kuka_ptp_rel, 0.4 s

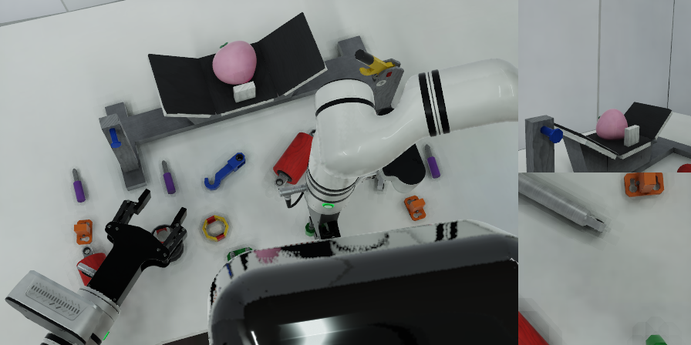R joints 65 102 -153 -82 -114 -71 -10, 256 -75 44, -1 0 -100, -100 -3 1, 16. L joints 4 -95 153 62 153 -53 -182, 305 130 119, 74 -65 -17, -66 -75 0, 47. Camera 16 71 922, 36 -9 -93, -24 -97 0

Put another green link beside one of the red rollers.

R: PTP_REL {A1 -0.93, A2 1.26, A3 -1.13, A4 2.31, A5 -0.81, A6 1.63, A7 -1.49}
R: GRIP(0.0)
L: PTP_REL {A1 -0.03, A2 0.08, A3 0.00, A4 0.09, A5 -0.01, A6 0.08, A7 0.00}
L: GRIP(47.6)
